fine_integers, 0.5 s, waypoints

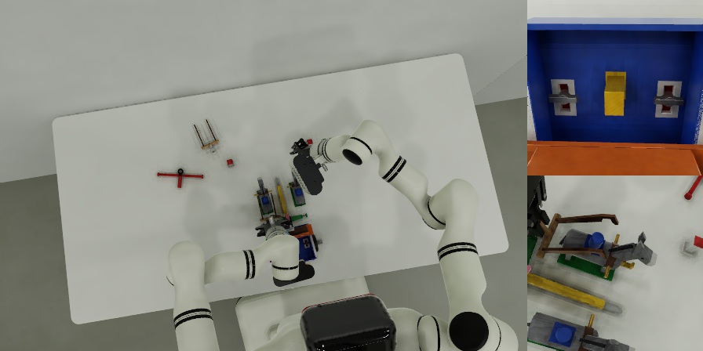R 452 -60 116, 19 32 -93, 92 28 28, 25. L 303 51 58, 32 0 -95, 0 100 0, 8. Camera 222 81 1385, 16 -3 -99, -25 -97 -1
45191,-6003,11618,-17774,-24807,-5842,2538,30259,5090,5809,-8,28131,-32,805

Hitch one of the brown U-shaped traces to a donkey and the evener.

45225,-6039,11616,-17655,-24945,-5821,2622,30560,5070,5734,-148,29065,-23,0
